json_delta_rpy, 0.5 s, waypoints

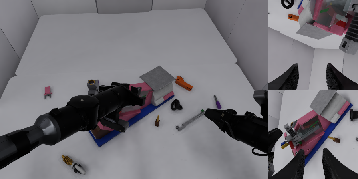R 249 -192 266, 75 46 -47, -3 -70 -72, 24. L 380 10 235, 68 -53 -50, 53 83 -15, 36. Camera 7 37 688, 63 -5 -77, -8 -100 0

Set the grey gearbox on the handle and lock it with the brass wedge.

{"right": {"position": {"x": 0.1, "y": -0.1, "z": -0.3}}, "left": {"position": {"x": -31.1, "y": -85.6, "z": -147.3}, "rotation": {"roll": 14.2, "pitch": 7.1, "yaw": 10.6}}}
